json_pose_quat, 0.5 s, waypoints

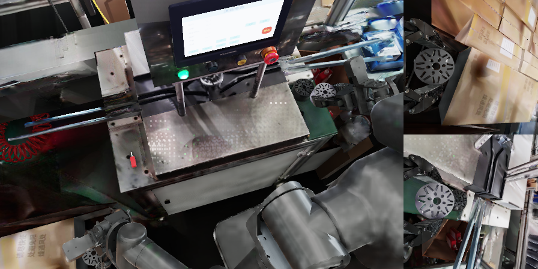R 364 -212 452, 61 9 -79, 14 -99 -1, 74. L 193 712 304, -10 53 -84, 98 18 0, 75. Camera 28 394 1423, 35 -15 -93, -40 -92 0
{"right": {"position": [0.364, -0.212, 0.452], "rotation": [0.028, -0.943, -0.066, -0.324], "gripper": 0.074}, "left": {"position": [0.193, 0.712, 0.304], "rotation": [0.217, -0.614, -0.738, -0.180], "gripper": 0.075}}

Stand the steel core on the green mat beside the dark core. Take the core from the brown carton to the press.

{"right": {"position": [0.368, -0.217, 0.405], "rotation": [0.025, -0.942, -0.061, -0.329], "gripper": 0.060}, "left": {"rotation": [0.216, -0.614, -0.738, -0.180], "gripper": 0.060}}
